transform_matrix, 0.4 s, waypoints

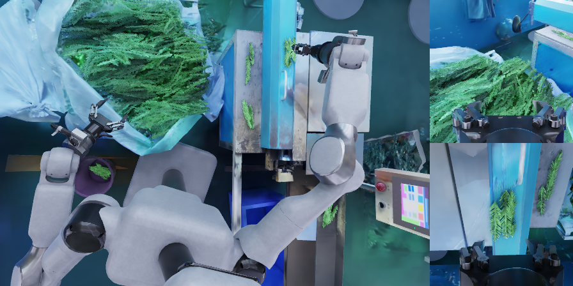R 774 -273 839, 42 15 -90, -34 94 0, 72. L 297 329 768, 77 -20 -60, -27 -96 -3, 88. Camera 278 97 1717, 1 -18 -98, 33 -93 18
right matrix: -0.844 -0.339 0.415 0.774 -0.305 0.941 0.146 -0.273 -0.440 -0.003 -0.898 0.839; gripper: 0.072
left matrix: 0.571 -0.272 0.775 0.297 -0.183 -0.962 -0.203 0.329 0.801 -0.026 -0.599 0.768; gripper: 0.088

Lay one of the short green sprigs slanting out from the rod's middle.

right matrix: -0.817 -0.335 0.470 0.776 -0.290 0.942 0.168 -0.276 -0.499 0.001 -0.867 0.764; gripper: 0.073
